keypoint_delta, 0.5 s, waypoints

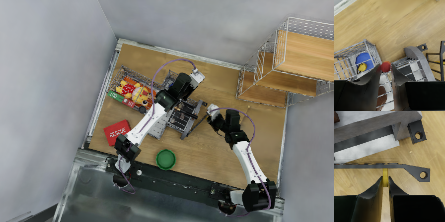R 238 1032 153, -52 70 50, 69 0 72, 8. L 116 920 298, 57 66 49, 66 -1 -75, 18. Camera 1117, 0 98 19, 100 0 0

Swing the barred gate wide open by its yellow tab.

R498493418568510546571510520 L500500500496500504504500496
